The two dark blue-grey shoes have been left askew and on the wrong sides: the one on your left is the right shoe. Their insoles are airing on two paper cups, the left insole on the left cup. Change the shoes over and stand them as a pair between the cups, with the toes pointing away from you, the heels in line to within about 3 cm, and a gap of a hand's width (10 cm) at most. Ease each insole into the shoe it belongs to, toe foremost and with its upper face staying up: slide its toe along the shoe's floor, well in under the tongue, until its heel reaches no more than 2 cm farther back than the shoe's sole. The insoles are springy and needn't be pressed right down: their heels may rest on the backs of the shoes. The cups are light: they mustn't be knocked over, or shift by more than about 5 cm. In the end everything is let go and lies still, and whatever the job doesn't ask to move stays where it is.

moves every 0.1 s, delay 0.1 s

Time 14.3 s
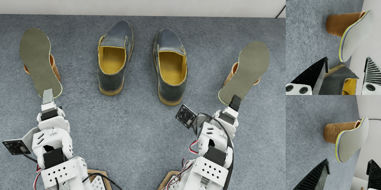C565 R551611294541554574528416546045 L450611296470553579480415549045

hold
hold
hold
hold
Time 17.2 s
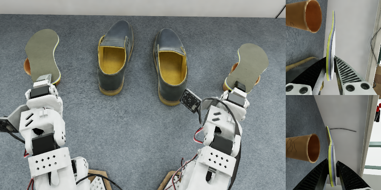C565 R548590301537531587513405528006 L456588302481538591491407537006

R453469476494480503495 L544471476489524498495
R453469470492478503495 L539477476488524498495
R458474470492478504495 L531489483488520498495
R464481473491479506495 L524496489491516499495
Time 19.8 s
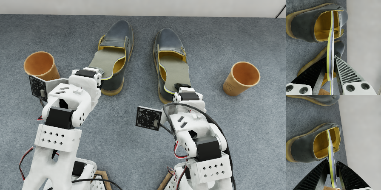C565 R517594301486553584507416554006 L480593309518557580507418557006

R504529509506501498500 L503528507507498495507
R506527507507501498500 L504526504508499494500
R506523508506502498500 L504522505506500496500
R505518510504501498500 L505519508505501498500
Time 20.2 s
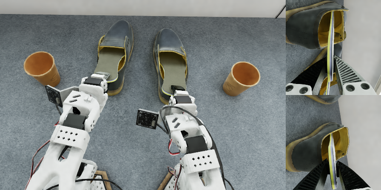C565 R518603305487545588508412546006 L481602312520547586501412548006

R504516512502501497500 L504517512504501499500
R503514513501501497500 L503514513502500500500
R503512512 L502510513502500500500
R502510511500501498500 L502507513
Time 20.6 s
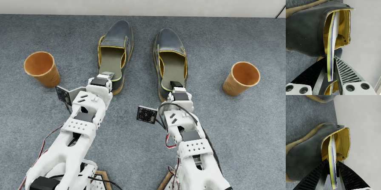C565 R518608310488540591508409541006 L483608317521543588500410544006

R502505506 L500502508
R502502502 L500500502
R502500500
R502500500
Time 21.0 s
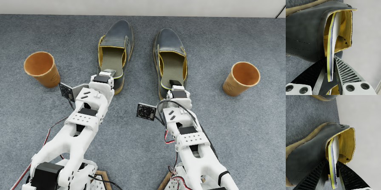C565 R518610312488541591508409542006 L483609319521542588500410543006

R502499501
R502500500
hold
R502500500
hold
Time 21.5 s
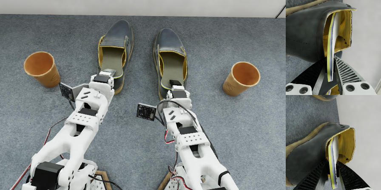C565 R519610312489541591506409541006 L483609319521542588500410543006

R501500500500500500517 L500500500500500500516
R501500500500500500517 L500500500500500500516
R500499494500499498515 L498499492501501502515
R501498487500499497505 L496498484501501504506
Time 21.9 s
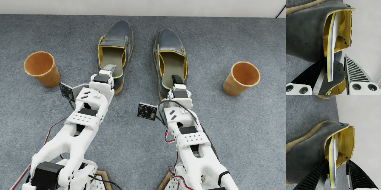C565 R519609312490540591506409540022 L483609319521542588500410543022

R501497483500498497505 L496498478500502505507
R501497483500498497500 L496497477499502505505
R501497485500498497500 L495494478497502504508
R501496486501499497500 L495491479495501503506
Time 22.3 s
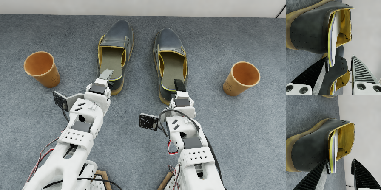C565 R520609306490541591501409542026 L482607311521542588506409542029

R501495486500499498505 L496487479493501503510
R501494486499499498505 L496483479492501503508
R501487481495499498512 L497482484494501502508
R502480476491500499510 L497487488496500501505
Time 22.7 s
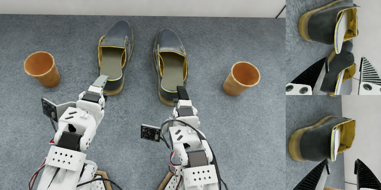C565 R521608299491547588497412547032 L480604302520555581511416554040

R501477480495501500511 L499493493
R501483485496500500506 L500496498
R500492492
R500497497
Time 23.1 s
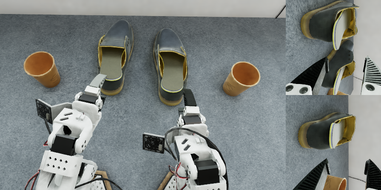C565 R522601292493554584496416553043 L479601301520556580511417555043

hold
hold
hold
hold
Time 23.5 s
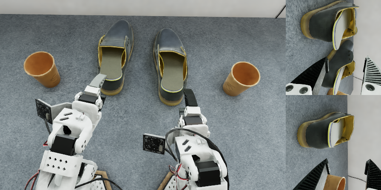C565 R522600292493554584496416554043 L479601300520557580511418556043

hold
hold
hold
hold
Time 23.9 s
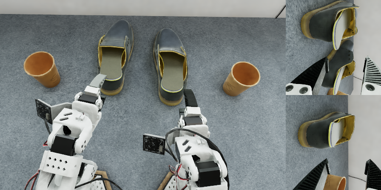C565 R522601291493554584496416554043 L479601300520557580511418556043

hold
hold
hold
hold
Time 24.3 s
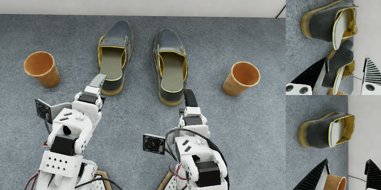C565 R522601291493554584496416554043 L479601300520557580511418556043

hold
hold
hold
hold
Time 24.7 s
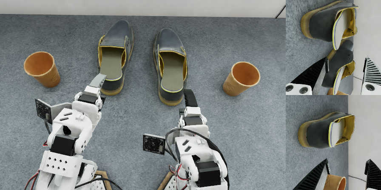C565 R522601291493554584496416554043 L479601300520557580511418556043

done
